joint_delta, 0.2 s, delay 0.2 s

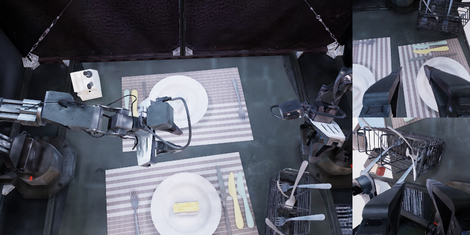R joints -35 -43 48 34 93 -31, -48 -312 197, -55 18 -81, 82 -2 -57, 31. L joints -4 -15 22 9 30 -12, -23 27 272, 1 -80 -60, -100 -1 0, 32. Camera -275 29 933, 43 0 -90, -3 -100 -2

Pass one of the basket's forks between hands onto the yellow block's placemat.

R567506544520430619501 L500500500499500500501
